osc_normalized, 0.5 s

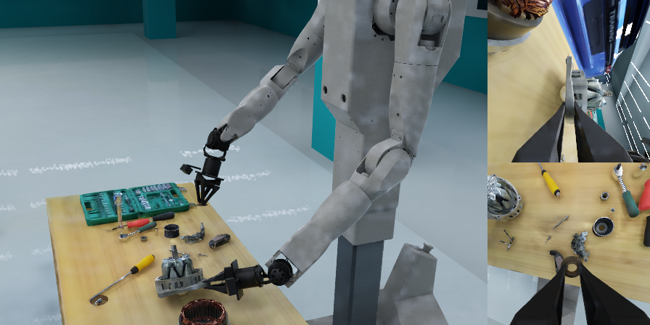R 517 -191 146, 37 24 -90, 16 -97 -19, 23. L 608 189 59, 88 -41 -23, 6 -40 92, 14. Base. Camera 965 1520 926, -31 -89 -34, -94 33 0

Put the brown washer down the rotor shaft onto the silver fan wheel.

[0.215, 0.313, 0.101, 0.096, -0.054, 0.067, 1.00, 0.000, 0.000, 0.000, 0.000, 0.000, 0.000, 1.00, 0.000, 0.000, 0.000]
